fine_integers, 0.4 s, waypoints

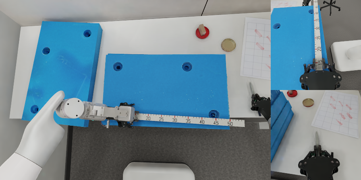R 590 -424 28, 73 12 -67, 17 -99 1, 8. L 502 86 164, -5 -69 -72, -100 6 0, 24. Camera 460 4 894, 19 11 -98, 0 -99 -11
59016,-42433,2807,-28047,-2454,-12477,758,50209,8598,16429,17097,-18191,6857,2402

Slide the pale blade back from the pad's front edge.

58911,-42328,1584,-28071,-2434,-12381,0,54367,8905,15501,16730,-18489,6681,0
